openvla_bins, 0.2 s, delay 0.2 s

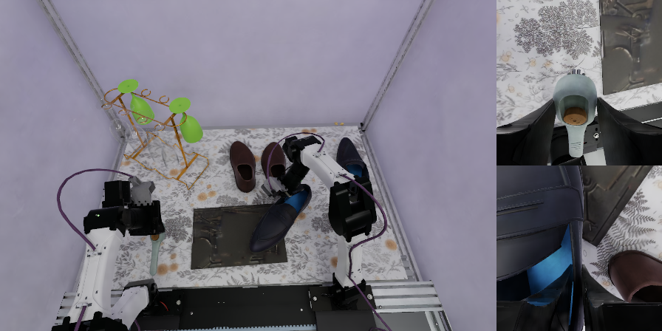R 132 119 969, -39 74 54, -59 -66 47, 8. L -296 201 852, 21 14 97, 98 -8 -20, 43. Camera 973, 0 -56 -83

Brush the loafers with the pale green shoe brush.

128 128 128 128 128 128 0 128 128 128 128 128 128 0
